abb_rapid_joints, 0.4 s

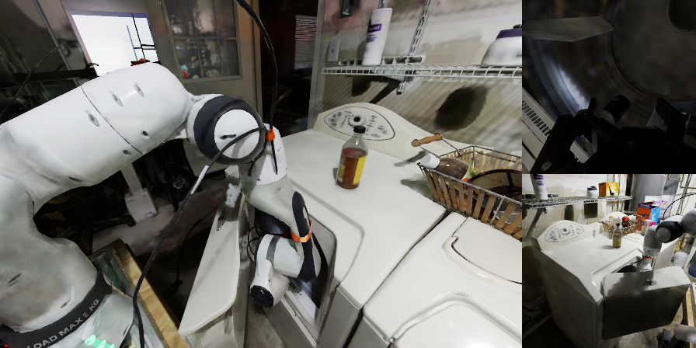R joints -15 68 -8 -110 145 114 -10, 584 -134 -319, 87 22 -44, 36 -89 28, 88. Camera 112 -386 356, 62 58 -52, 66 -75 -4
MoveAbsJ [-15.2,68.1,-7.7,-109.5,145.1,113.7,-9.9], vmax, fine, tool0;
g_MoveTo 88.4;

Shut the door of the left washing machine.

MoveAbsJ [-15.1,60.6,-9.4,-117.5,138.1,117.1,-5.0], vmax, fine, tool0;
g_MoveTo 33.8;
